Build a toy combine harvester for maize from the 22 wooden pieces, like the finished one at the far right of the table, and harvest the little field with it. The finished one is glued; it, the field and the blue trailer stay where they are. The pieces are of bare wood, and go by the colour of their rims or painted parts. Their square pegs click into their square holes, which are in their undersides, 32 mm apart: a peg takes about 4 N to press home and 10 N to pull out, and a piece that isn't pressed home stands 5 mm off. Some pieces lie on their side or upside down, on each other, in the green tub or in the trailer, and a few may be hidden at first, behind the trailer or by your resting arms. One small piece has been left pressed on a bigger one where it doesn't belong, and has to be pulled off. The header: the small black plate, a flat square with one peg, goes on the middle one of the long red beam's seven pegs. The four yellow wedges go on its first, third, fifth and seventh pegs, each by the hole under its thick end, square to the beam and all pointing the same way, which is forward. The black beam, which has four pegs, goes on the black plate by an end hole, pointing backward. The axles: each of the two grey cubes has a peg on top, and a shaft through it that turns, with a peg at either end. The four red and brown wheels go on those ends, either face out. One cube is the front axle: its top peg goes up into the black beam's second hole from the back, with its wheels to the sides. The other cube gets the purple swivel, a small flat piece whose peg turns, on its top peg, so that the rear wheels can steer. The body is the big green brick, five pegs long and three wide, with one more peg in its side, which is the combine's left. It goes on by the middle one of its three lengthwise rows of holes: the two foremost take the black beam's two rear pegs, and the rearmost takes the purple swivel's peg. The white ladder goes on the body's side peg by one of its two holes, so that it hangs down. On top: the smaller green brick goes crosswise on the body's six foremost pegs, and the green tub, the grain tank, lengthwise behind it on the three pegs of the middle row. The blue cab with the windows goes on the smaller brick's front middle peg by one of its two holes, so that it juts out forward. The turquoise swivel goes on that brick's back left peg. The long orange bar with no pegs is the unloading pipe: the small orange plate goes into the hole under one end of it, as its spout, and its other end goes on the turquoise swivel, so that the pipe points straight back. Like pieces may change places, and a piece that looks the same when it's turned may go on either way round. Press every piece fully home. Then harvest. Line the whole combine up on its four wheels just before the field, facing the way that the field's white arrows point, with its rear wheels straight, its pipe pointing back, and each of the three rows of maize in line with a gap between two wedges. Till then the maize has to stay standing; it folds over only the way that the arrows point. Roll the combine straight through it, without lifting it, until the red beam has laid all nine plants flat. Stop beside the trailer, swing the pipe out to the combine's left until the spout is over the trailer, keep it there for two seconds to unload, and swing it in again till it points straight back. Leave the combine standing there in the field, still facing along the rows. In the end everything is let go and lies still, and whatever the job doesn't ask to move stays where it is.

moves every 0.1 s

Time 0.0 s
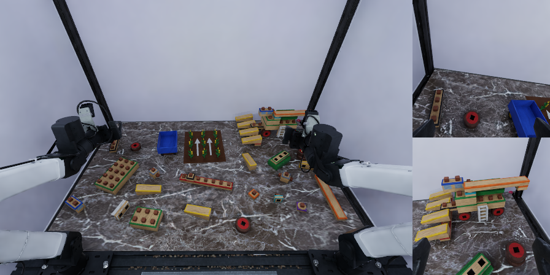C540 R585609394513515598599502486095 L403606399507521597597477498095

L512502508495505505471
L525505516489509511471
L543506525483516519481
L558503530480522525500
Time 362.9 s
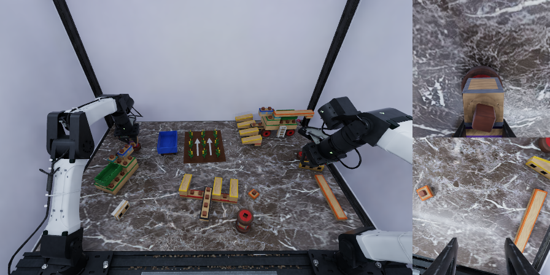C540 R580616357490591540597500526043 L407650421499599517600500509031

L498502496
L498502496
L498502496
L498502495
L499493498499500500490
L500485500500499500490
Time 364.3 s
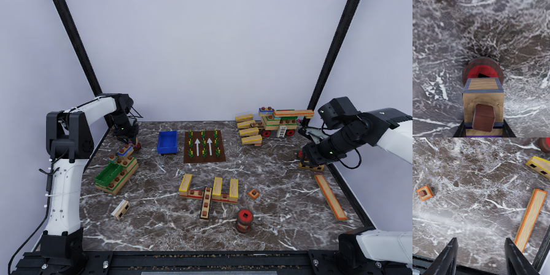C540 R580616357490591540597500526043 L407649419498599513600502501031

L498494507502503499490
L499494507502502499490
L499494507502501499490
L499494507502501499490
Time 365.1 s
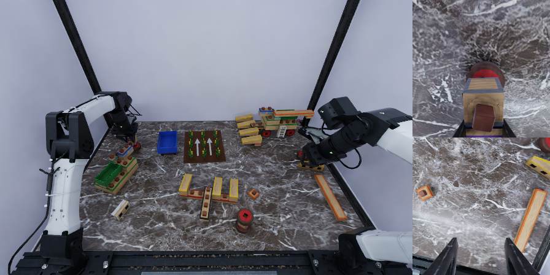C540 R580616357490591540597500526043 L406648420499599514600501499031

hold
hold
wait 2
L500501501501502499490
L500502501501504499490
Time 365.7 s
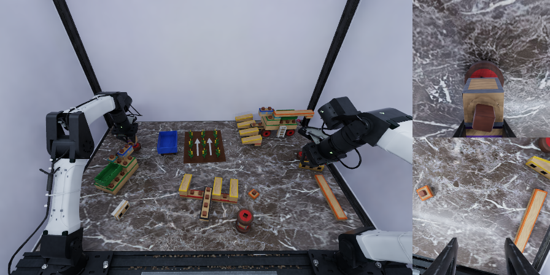C540 R580616357490591540597500526043 L406648420499599514600501499031

L500503501501505499490
L499504501501506500490
L498504501501504500490
L498504501501503500490
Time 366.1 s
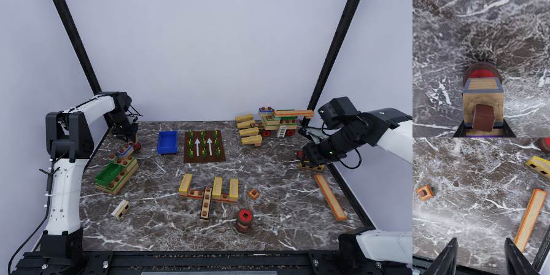C540 R580616357490591540597500526043 L406648421501599515600500493031

L498504500
L499504500
L499504499
hold
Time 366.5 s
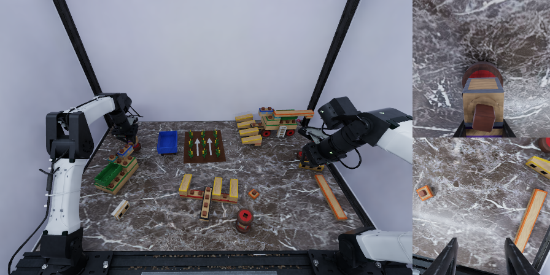C540 R580616357490591540597500526043 L406649420501599514600500492031

hold
L499496502
L500496501
L500495501
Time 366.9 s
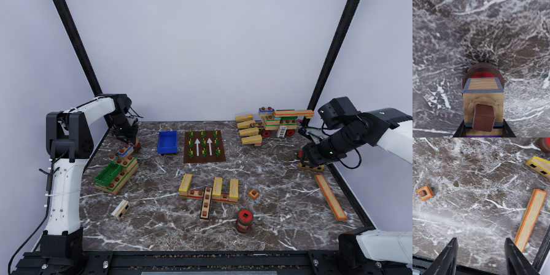C540 R580616357490591540597500526043 L406650421501599514600500492031

L500496500
L500496500
L500496500
L500496500
L500496500
L500496500
L500496500
L500496500
L500496500
L500497500
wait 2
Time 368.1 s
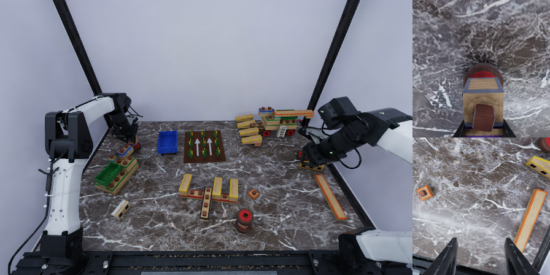C540 R580616357490591540597500526043 L406649421501599515600500492031

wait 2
L499501500499503500490
L499502500499506500490
L499502500499506500490
L499502500499504500490
hold
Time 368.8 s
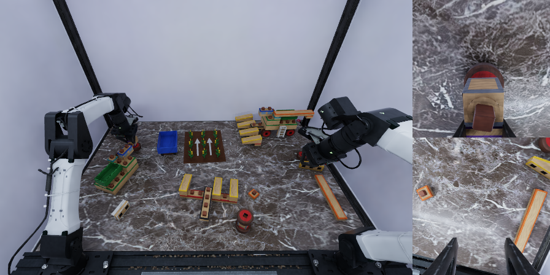C540 R580616357490591540597500526043 L406649421501599515599500488031

hold
hold
hold
hold
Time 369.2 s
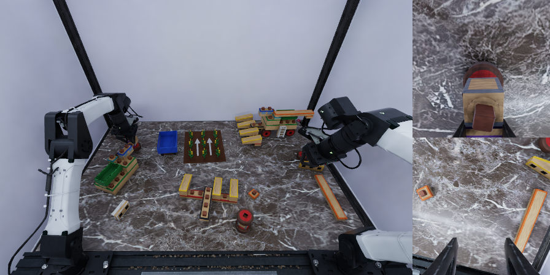C540 R580616357490591540597500526043 L406649420502599515599500487031

hold
L500502501
L500504501
L500505500
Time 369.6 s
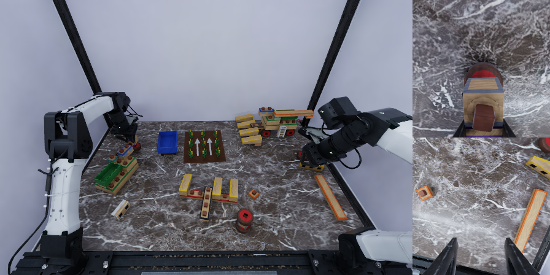C540 R580616357490591540597500526043 L406648421502599515599500487031

L500505500
L500505499
L500505500
L500505500
L500504500
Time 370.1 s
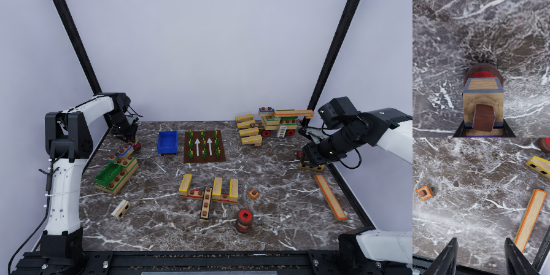C540 R580616357490591540597500526043 L406649421502599515599500487031

L500502499
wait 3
L500501500
L500503500
L500503500
L500503500
L500503500
L500503500
L500503500
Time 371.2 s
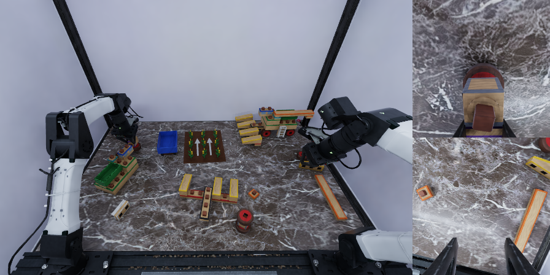C540 R580616357490591540597500526043 L406650421502599514599500487031

L500502499
hold
hold
L500497501
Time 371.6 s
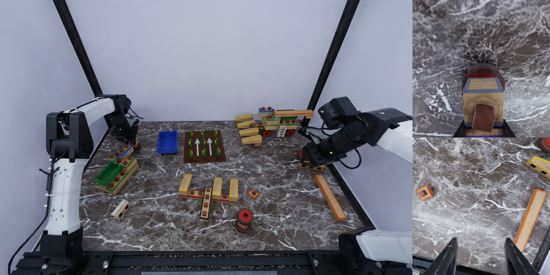C540 R580616357490591540597500526043 L406651420502599514599500487031

L500497501
L500497501
L500497501
L500497500
L500497500
L500497500
L500497500
L500497501
L500497500
L500497500
L500497500
L500497500
L500498500
L500498500
L500498500
L500498500
L500505496498501500490
L500512492496501500490
L499519488493501500490
L499525485491502500490
L499531482489502501490
L499537478486502501490
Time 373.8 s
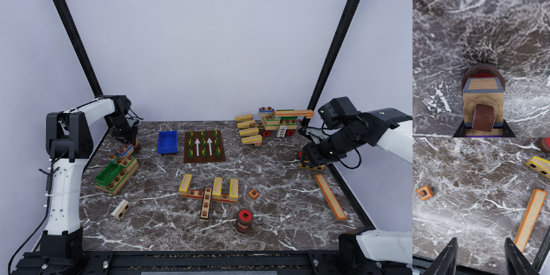C540 R580616357490591540597500526043 L406652420502599513599500487031

L500536478487499501490
L501534480487495501490
L499534480487502501490
L496533480487509501490
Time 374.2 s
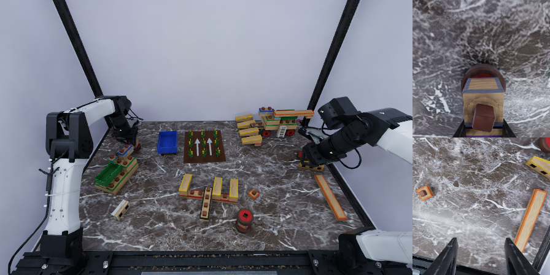C540 R580616357490591540597500526043 L406652420502599513599500487031

L497533480487506501490
L499533480487501501490
L500525486491499501490
L500516492494498501490
L500508498498499500490
L500500504501499500490
L500500503
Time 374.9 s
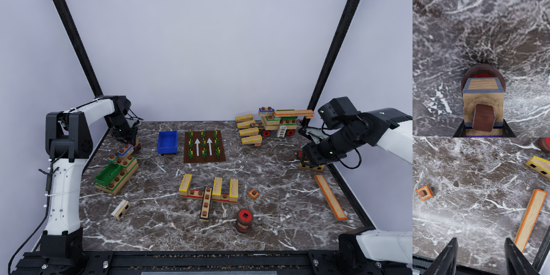C540 R580616357490591540597500526043 L405652420502599514599500484031

L500501502
L500503502
L500504502
L500504502
L500503502
L500504502
L500504501
L500504501
L500504501
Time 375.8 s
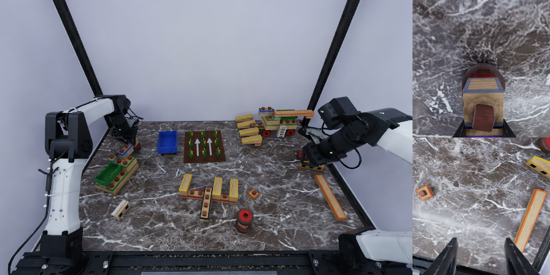C540 R580616357490591540597500526043 L405651421502599514599500484031

L500504501
L500505500
L500506499
L500506499
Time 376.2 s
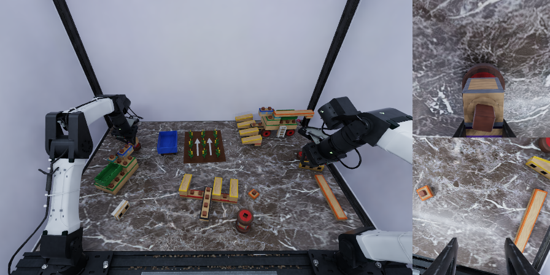C540 R580616357490591540597500526043 L405651421502599515599500485031

L500505499
L500503499
L500503499
L500503499
L500503499
L500503499
L500503499
L500503499
L500503499
L500502499
L500502499
L500502499500500500514
L500502499500500500514
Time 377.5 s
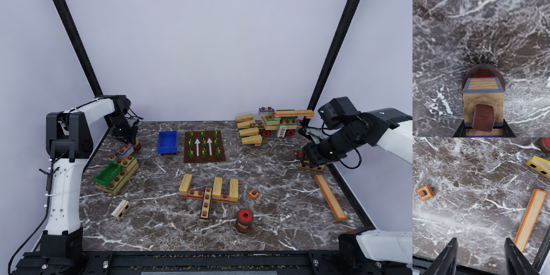C540 R580616357490591540597500526043 L405652421502599514599500485036

L500502499500500500514
hold
L500498499
L500496500
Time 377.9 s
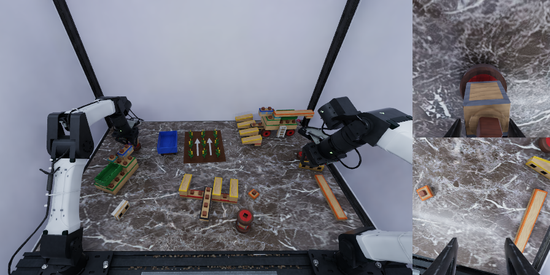C540 R580616357490591540597500526043 L405653421502599513599500485043

L500495500
L500494500
L500494500
L500494501
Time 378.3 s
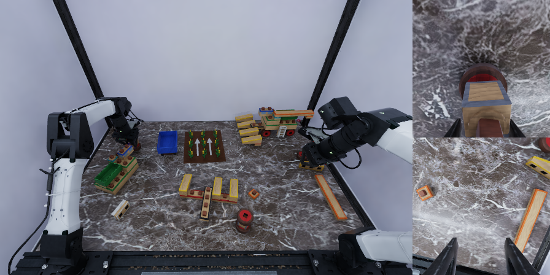C540 R580616357490591540597500526043 L405654420502599513599500485043

L500493501
L500493501
L500493501
L500493501
L500493501
L500494501
L500495501
L500498500
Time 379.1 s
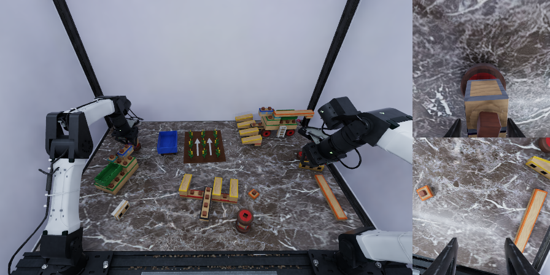C540 R580616357490591540597500526043 L405652421502599514599500485043

hold
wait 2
L501500499506500503500
L502499498512499506500
L501498500512499505500
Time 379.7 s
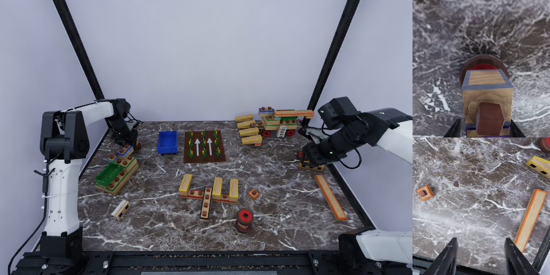C540 R580616357490591540597500526043 L405653418500599517599502486043

L503492510511500503500
L503498511506500502500
L502505508
L502506505
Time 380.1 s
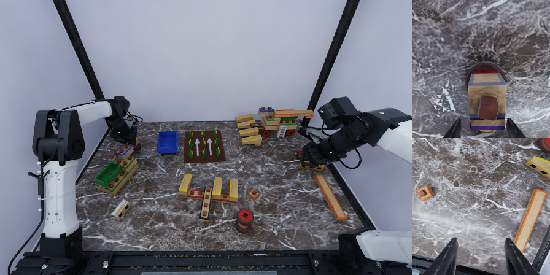C540 R580616357490591540597500526043 L405650420499597525599505486043

L502507503
L503507502
L502507501
L502507500
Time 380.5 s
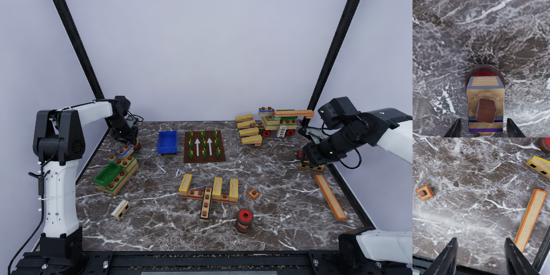C540 R580616357490591540597500526043 L406650420498596526599506486043

L500507500
L500507499
L500506499
L500503500
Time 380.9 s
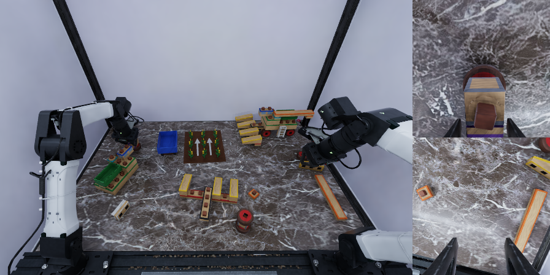C540 R580616357490591540597500526043 L406652420498597525599506486043

hold
hold
hold
hold
L500499500500500500460
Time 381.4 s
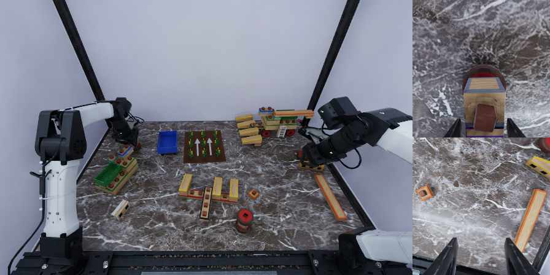C540 R580616357490591540597500526043 L406652420498597525599506486043

L500499500500500500460
L500499500500500500471
L500499500500500500471
L500499500500500500471
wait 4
L499505497496501499490
L498511493491501498490
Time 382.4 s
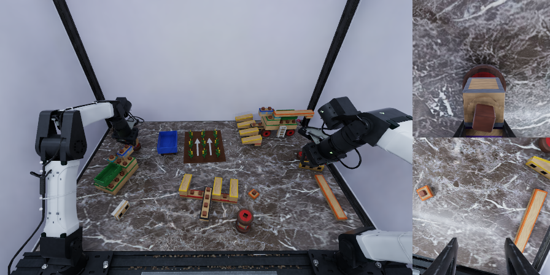C540 R580616357490591540597500526043 L406652420498597524599506486030

L497518489487502498490
L496524485483502498490
L497529480481503497490
L496534476478503496490
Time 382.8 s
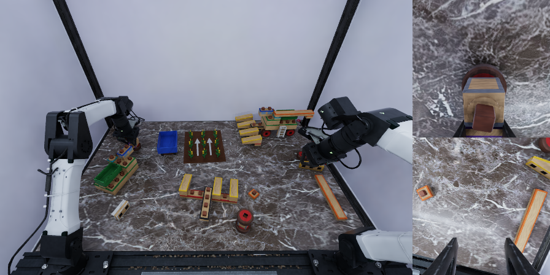C540 R580616357490591540597500526043 L406652421498599517599504485030

L498534475482498496490
L501533475486493497490
L499533475487498499490
L496532476487504500490
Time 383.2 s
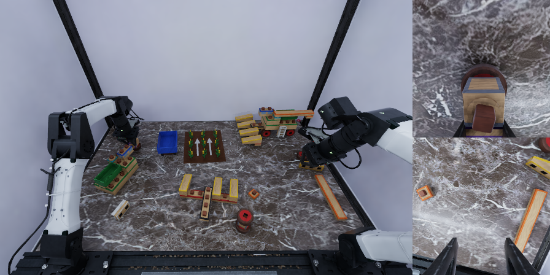C540 R580616357490591540597500526043 L406653421500599514599502488030

L492532477485510501490
L491531477485514501490
L495531477484508500490
L498531476484500499490
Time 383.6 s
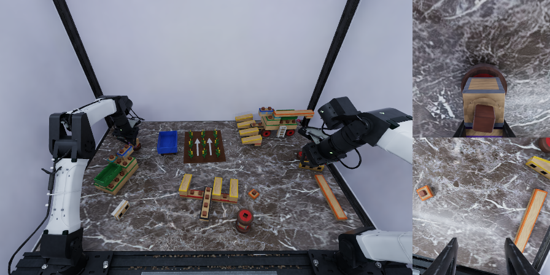C540 R580616357490591540597500526043 L405653422500599513598503480030

L500531476485492497490
L502531476486488496490
L499532476487494496490
L497532476487502496490
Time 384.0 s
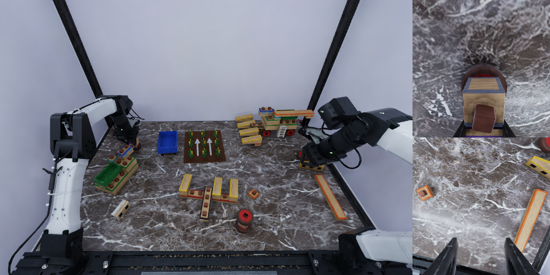C540 R580616357490591540597500526043 L405653421500599512599501486030

L495533476488509497490
L494533477489514497490
L496533477490507498490
L499533477490499499490
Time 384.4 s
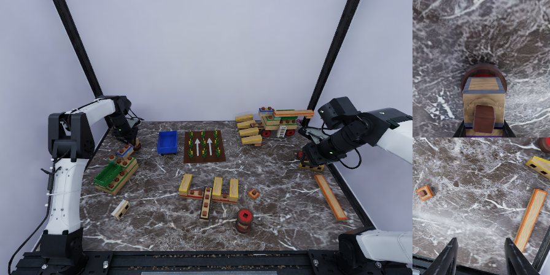C540 R580616357490591540597500526043 L405653421502599513598501479030

L499532477489496500490
L499531477487497500490
L497523483490497500490
L497514489494498500490
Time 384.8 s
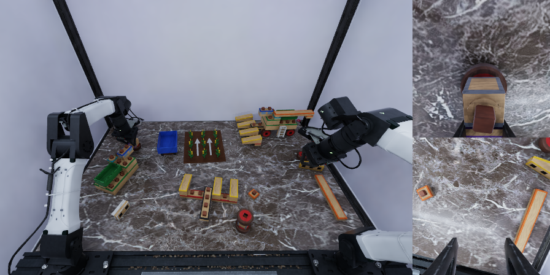C540 R580616357490591540597500526043 L405653421502599514598500482030

L497506495497498500490
L498498501501499500490
L498498501
L498498499
L498499499
L498499499
L498499499
L498499499
L498499499
L498499499
L498499499
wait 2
L500499499500500500514
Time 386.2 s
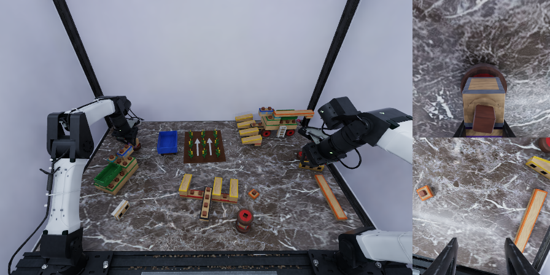C540 R580616357490591540597500526043 L405653421502599514598500482030

L500499499500500500514
L500499499500500500514
hold
hold
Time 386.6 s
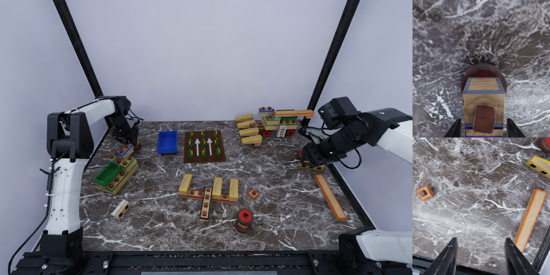C540 R580616357490591540597500526043 L405653421502599514598500482043

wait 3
L500498500
L500498500
L500498500
L500497501
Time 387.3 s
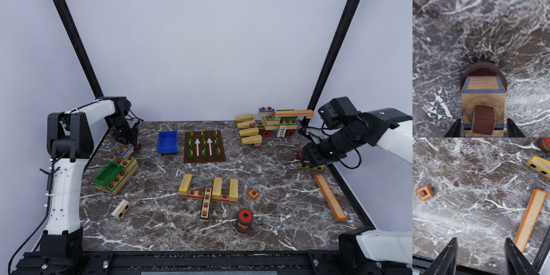C540 R580616357490591540597500526043 L405653421502599513598500482043

L500497501
L500496502
L500497502
L500497502
L500497502
L500497501
L500497501
L500497501
L500498501
hold
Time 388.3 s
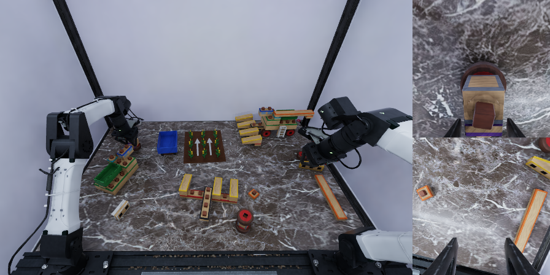C540 R580616357490591540597500526043 L405652421502599514598500482043

hold
hold
R504498517496508501532 L500483498500500500508
R508496534492515502532 L500466495500500500508
R516492556487525503520 L503442487501500500506
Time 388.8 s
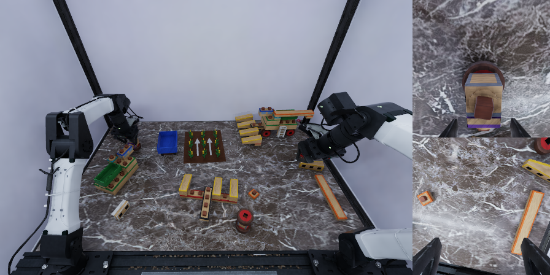C540 R581614362491592538598501520074 L405648421502599515598500482050

R523495570483532504500 L507425478502501500500
R530503570482536504500 L512421463502501499500
R535509564482538504500 L518424452503502499500
R540516553484537504500 L523440438503503499500
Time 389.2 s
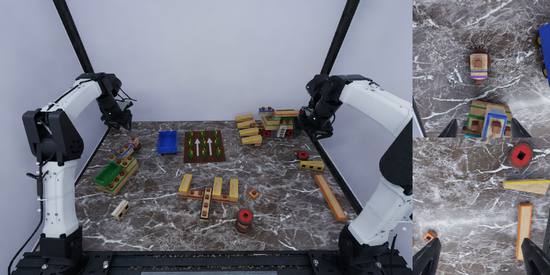C540 R590617389499597523599505486075 L407622414504597524598501482051

R543524547483537504500 L524458428502504499500
R543543535482534503500 L521477422502504499500
R540553527483531503500 L518486426505503499500
R532559514486526502500 L514499428507503498500
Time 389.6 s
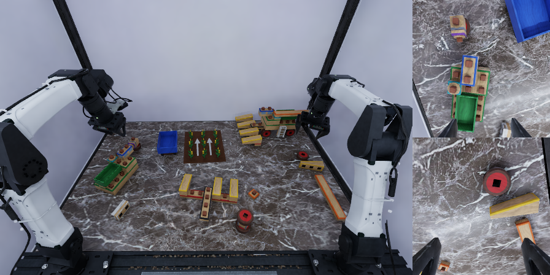C540 R603631404501600508589503455075 L413610386506596528597501477051

R526557509489522502500 L512506430509503498500
R517544505494515501500 L508514438509502497500
R510537504497510500500 L506518445508502497500
R505524501499506500500 L504519462506501498500
